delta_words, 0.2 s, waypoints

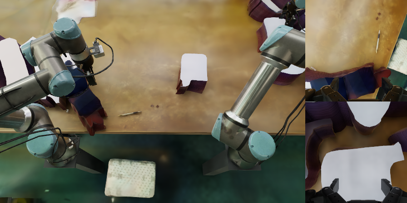R 777 948 945, 0 100 1, -10 1 -100, 87. L -288 807 494, -1 100 1, 33 1 -94, 88. Camera 1095, -1 91 41, 100 1 0

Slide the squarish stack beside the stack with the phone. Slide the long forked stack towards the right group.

R right 0 tipaway 0 close 1 L left 84 down 53 near 47 ccw 5
